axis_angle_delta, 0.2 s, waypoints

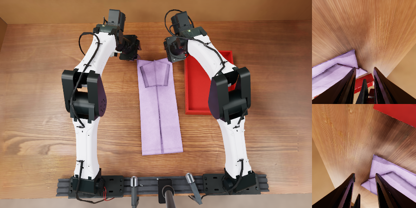R 546 -36 48, 33 33 -89, -87 -25 -42, 34. L 546 94 54, 24 -45 -86, 92 -16 35, 33. Camera 62 26 791, 31 -1 -95, -2 -100 0

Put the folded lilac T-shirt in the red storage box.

right position: -0.4 -0.4 -1.8; rotation: -0.55 0.52 -0.65 2.2; gripper: 3.4
left position: -1.0 0.2 -2.2; rotation: 0.32 0.92 0.23 3.1; gripper: 3.4
